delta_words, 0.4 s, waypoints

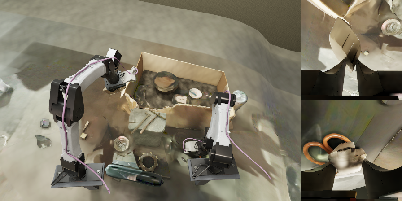R 355 1136 407, -2 95 30, -10 -30 95, 56. L -209 775 604, 12 96 25, 26 21 -94, 23. Camera 1133, 0 83 56, 100 0 0

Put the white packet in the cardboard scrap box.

R left 3 up 23 away 1 tipaway 0 close 41 L right 128 down 16 away 37 cw 18 tipright 7 close 23
